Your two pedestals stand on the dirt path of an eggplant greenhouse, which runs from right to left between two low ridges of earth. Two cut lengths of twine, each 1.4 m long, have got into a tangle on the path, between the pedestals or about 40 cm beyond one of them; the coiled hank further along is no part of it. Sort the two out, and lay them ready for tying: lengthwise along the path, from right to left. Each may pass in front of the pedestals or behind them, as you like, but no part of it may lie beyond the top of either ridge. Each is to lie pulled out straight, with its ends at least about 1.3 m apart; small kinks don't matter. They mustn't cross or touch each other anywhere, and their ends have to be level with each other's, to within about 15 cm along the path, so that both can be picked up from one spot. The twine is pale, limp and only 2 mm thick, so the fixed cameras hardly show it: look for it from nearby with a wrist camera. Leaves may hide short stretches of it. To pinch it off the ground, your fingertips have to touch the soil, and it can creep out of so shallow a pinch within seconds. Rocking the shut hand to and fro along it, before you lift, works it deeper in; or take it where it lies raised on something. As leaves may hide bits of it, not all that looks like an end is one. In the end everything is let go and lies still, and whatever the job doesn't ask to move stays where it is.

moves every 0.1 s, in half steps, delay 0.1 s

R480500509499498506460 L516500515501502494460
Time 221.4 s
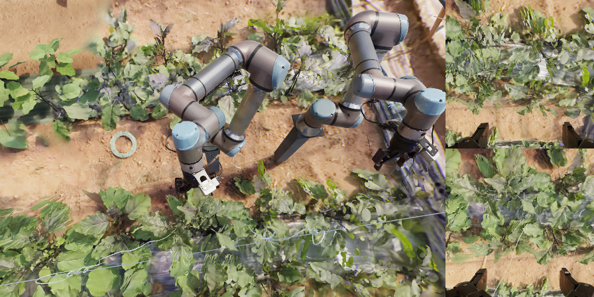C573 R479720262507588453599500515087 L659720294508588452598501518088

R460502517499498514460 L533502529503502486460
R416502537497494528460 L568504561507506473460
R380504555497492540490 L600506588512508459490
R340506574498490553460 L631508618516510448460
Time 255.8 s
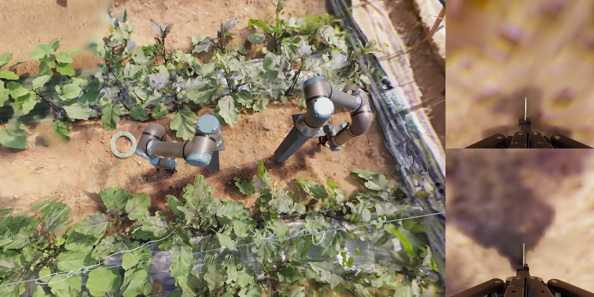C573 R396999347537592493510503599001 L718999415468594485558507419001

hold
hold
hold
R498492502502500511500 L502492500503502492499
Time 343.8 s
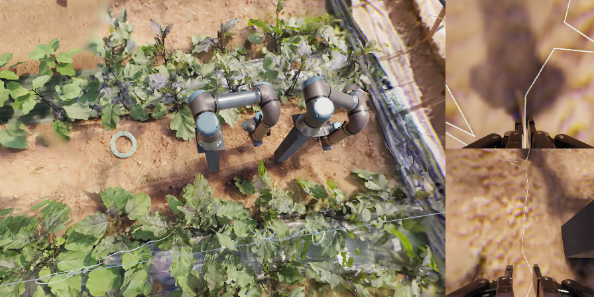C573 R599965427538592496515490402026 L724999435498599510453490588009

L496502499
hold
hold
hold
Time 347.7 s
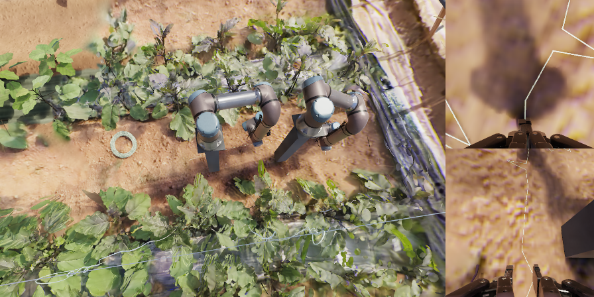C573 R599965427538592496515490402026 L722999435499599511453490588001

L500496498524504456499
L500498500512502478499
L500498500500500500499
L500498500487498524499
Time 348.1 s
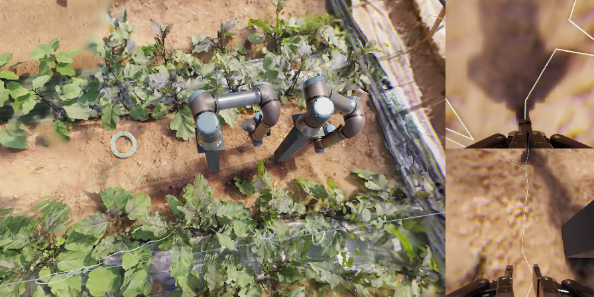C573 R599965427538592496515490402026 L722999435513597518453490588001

L502498500481496539499
L504496501475494546499
L506496501473494548499
L508494501472494550499
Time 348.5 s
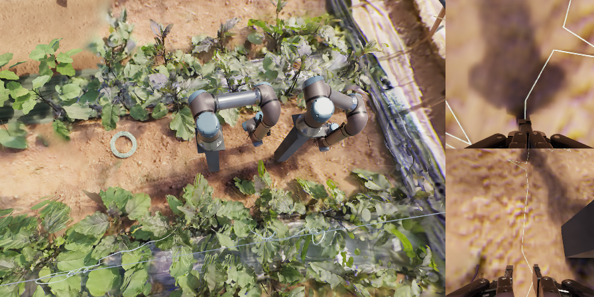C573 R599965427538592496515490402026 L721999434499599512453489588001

L508494501472494550499
L508494501487496524499
L508494501500500498499
L508494501513502474499
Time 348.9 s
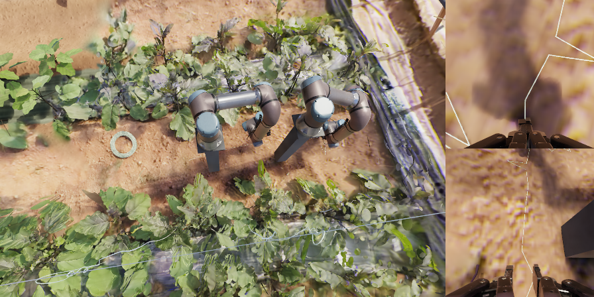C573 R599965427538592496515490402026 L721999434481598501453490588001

L508496501522504457499
L502498498528506450499
L500498498530506447499
L500496498531506443499
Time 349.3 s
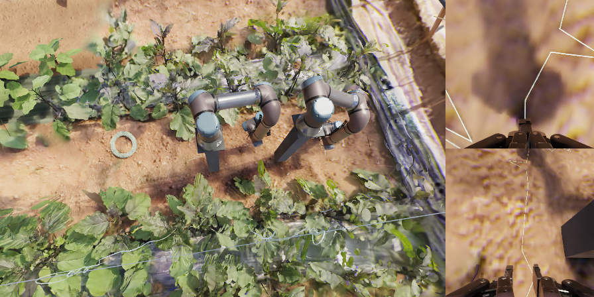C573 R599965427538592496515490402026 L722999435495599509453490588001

L500496500531506443499
L500496500516504470499
L500496500500500500499
L500498500485498526499
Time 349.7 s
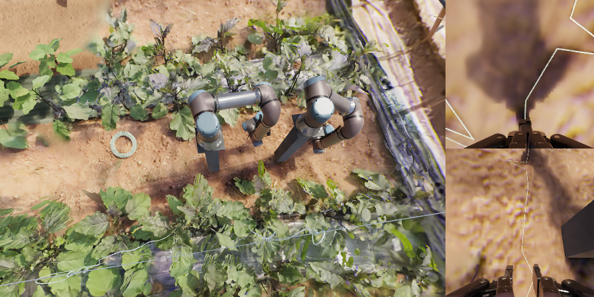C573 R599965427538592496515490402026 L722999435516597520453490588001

L500498500476496544499
L504496501472494554499
L506494501469492557499
L506494501469492559499
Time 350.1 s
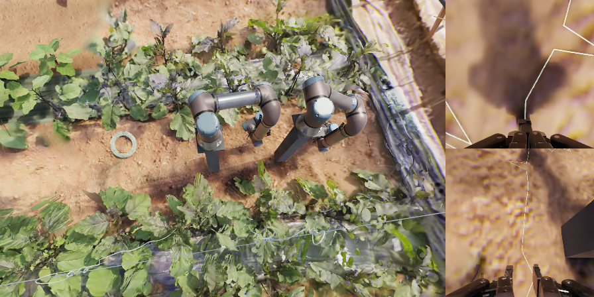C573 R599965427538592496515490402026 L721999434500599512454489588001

L508492501467492559499
L508492501482496529499
L508492501498500500499
L508494501513502472499
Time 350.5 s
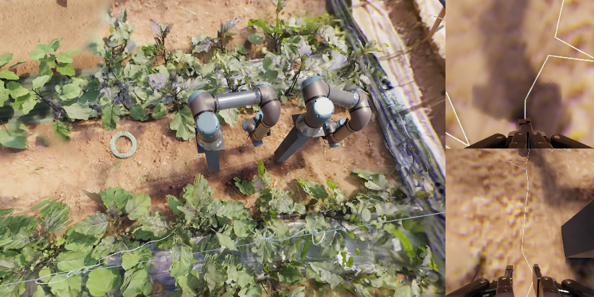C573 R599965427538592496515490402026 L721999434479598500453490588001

L508496501524504456499
L504498499528506446499
L500498498531506443499
L500496498531508441499
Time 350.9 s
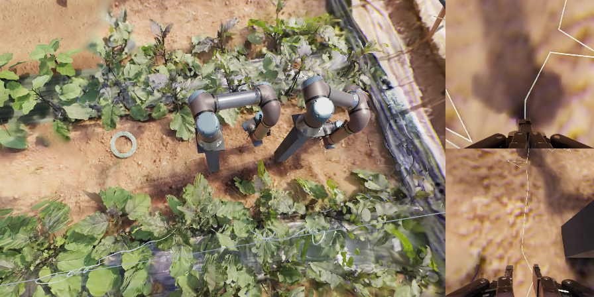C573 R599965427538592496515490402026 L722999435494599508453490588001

L500494500534508439499
L500494500518504467499
L500496500503500496499
L500498500488496522499
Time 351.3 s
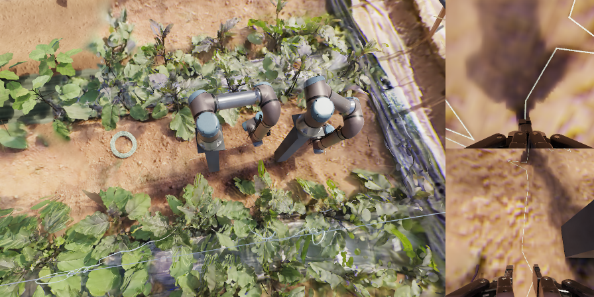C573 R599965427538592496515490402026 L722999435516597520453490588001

L500498500479494539499
L504496501473494548499
L504494501472494552499
L506494503470494553499
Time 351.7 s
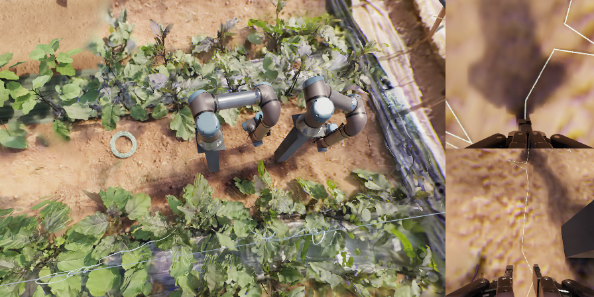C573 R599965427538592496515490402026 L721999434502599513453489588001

L506494503469494555499
L505492505469494555499
L505490505469492555499
L505490505478494543499
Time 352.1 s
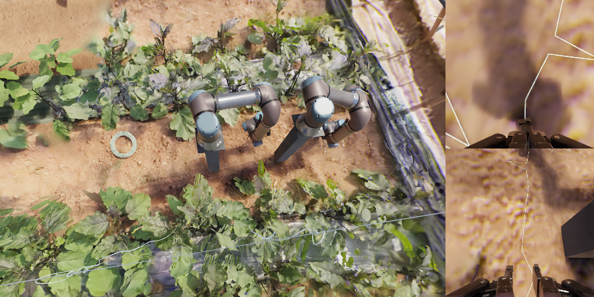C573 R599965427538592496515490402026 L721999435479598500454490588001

L506490503485496528499
L506492503493498515499
L506494503497498508499
L506496503
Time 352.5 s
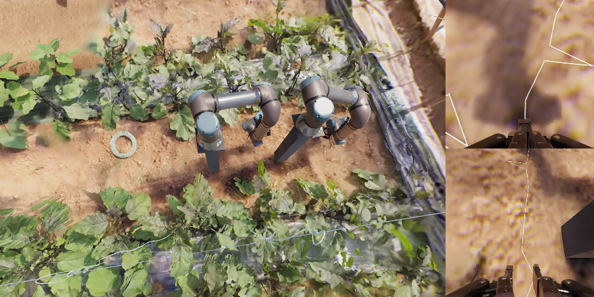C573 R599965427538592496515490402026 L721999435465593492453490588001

L508496501
L508496501
L506498501
L506498501
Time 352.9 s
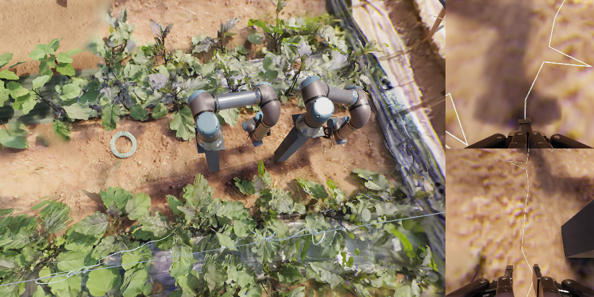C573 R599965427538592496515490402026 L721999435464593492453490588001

hold
hold
hold
hold
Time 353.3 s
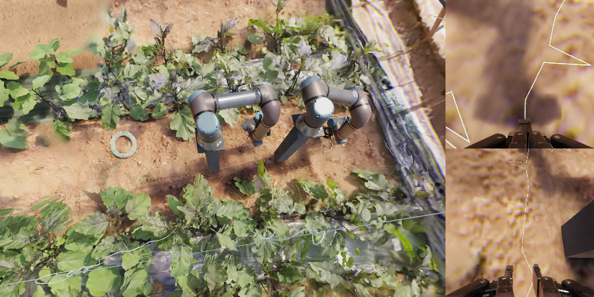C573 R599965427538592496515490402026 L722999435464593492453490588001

hold
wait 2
L499494508502498490499
L501488516503496482499
L509476540507492465499
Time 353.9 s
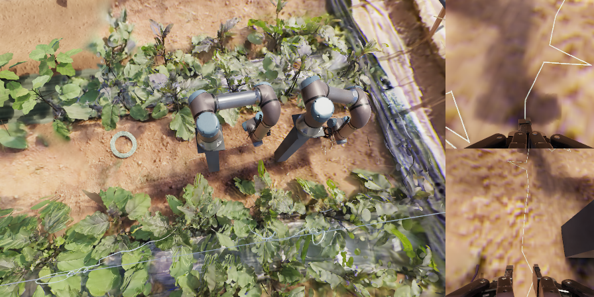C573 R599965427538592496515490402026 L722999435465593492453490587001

L513464561509488451499
L517460586511486451499
L517456607510486455499
L514458621511488463499
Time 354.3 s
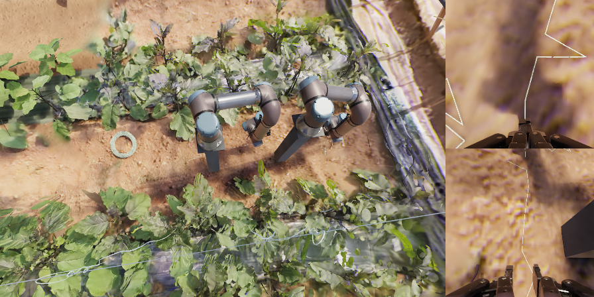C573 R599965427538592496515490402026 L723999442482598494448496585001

L513462628509492473499
L518468634508494477499
L522472636510496481499
L537478627509496483499
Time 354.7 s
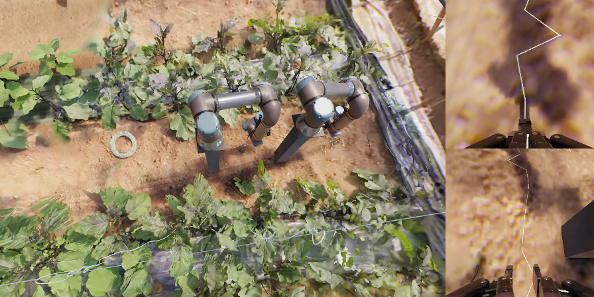C573 R599965427538592496515490402026 L725996457495600497444500583001

L551482617509498485499
L560488594506500487499
L563492577506502489499
L553498555503502492499
